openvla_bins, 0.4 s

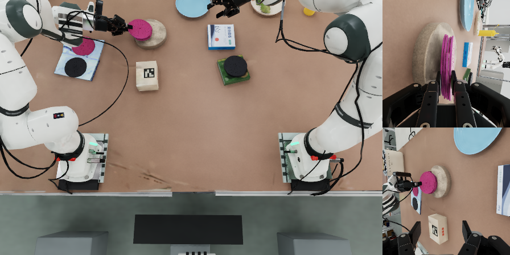R 99 -526 1076, -76 18 62, 64 23 73, 69. L -325 -524 1252, 91 1 42, 40 -32 -86, 18. Camera 1121, 0 -29 -96

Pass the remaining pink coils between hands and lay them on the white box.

123 130 135 129 105 135 201 133 123 109 128 128 128 0
